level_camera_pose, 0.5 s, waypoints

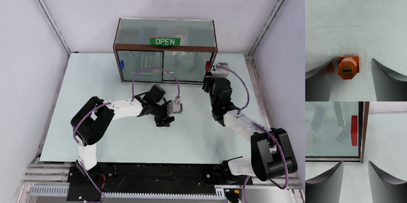R 259 764 578, 5 17 98, 100 1 -5, 37. L 61 919 432, 71 70 0, 1 -2 -100, 55. Camera 955, -2 86 51, 100 2 0
R565691394505517598600501495037 L515730358571570500501498400055

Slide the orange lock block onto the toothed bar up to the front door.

R565691395505517598600501495036 L516733360570571502502501400056
